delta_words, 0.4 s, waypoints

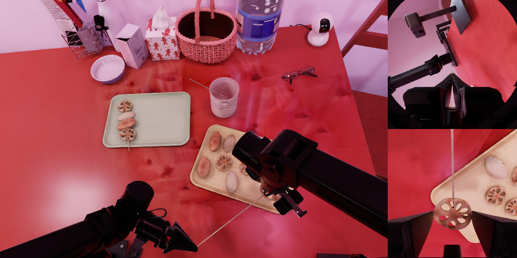R 132 640 177, 11 99 6, -54 1 84, 54. L -62 676 52, 87 30 -39, -14 91 40, 1. Camera 778, -8 87 49, 100 9 0

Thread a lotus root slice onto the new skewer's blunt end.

R left 26 down 5 near 18 tipaway 0 close 4 L right 0 tipaway 0 close 1
